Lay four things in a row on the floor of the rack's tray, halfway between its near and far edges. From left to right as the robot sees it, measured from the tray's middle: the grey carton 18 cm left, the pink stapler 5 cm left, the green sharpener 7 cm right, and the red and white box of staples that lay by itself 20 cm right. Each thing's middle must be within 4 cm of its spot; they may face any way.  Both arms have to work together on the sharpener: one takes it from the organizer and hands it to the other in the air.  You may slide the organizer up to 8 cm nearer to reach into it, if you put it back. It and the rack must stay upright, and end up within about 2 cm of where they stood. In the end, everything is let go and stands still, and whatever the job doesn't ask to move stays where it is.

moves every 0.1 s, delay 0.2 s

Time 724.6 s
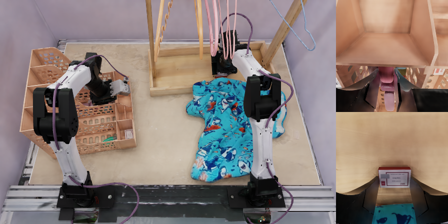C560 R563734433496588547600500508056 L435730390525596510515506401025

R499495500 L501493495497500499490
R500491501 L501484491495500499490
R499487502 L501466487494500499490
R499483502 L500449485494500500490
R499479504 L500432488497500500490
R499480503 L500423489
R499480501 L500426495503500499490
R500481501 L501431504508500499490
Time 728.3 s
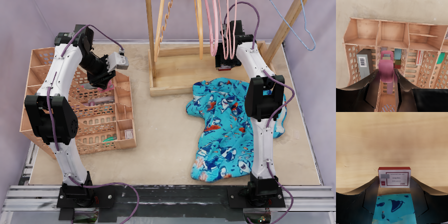C560 R565723436497587549600500507056 L445698394545588514524504403025

R521510509 L561479543514482466490
R522508511503499498490 L563478535514485467490
R522507513504499498490 L562471530516487470490
R520506513505498498490 L560465529519487472490
R520506513506498499490 L556469529520484477490
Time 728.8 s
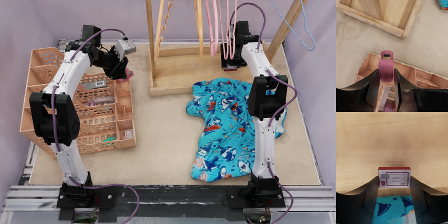C560 R573725437499587548600498506056 L463699408564568535547501412025

R520507512505498499490 L553475530521481480490
R520509511505499499490 L554488529519478486490
R520511508504499499490 L555497528518476489490
R519513507504499499490 L559509526514480494490
R519513506503499499490 L562526524508483497490
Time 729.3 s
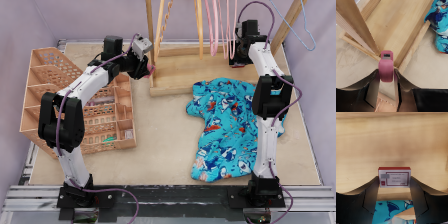C560 R582724441502584554600495504056 L485700414568550554561502421025

R519511506504498499490 L560532524503488499490
R519509508505498499490 L558524528502491498490
R515510506504498500490 L551511530501493500490
R511509505504498500490 L546508529498495502490
R508509506504498501490 L541512526493497506490
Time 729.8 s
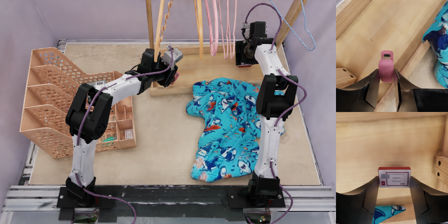C560 R591726442505582556600492502056 L510717418561552559568504426025

R506510505504498501490 L538520523490499508490
R505508505504498501490 L536515524494500505490
R505509505503498501490 L535506525499501501490
R503509504503498501490 L524503520502500498490
R502510504503497501490 L517500517505500495490
